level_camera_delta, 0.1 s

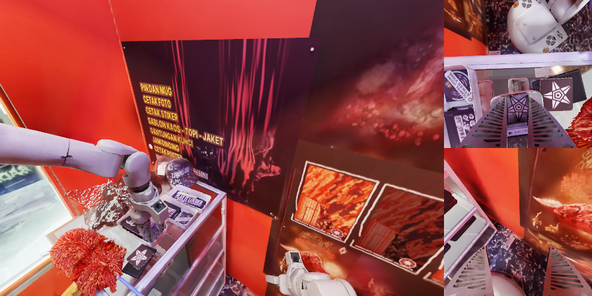R 250 858 380, -1 88 48, 100 2 -1, 119. L -252 619 420, 0 100 0, -57 0 -82, 40. Base. Camera 644, 0 50 87, 100 0 0

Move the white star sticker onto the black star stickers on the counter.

R500500500500500500499 L499505500500500500502 B500500500
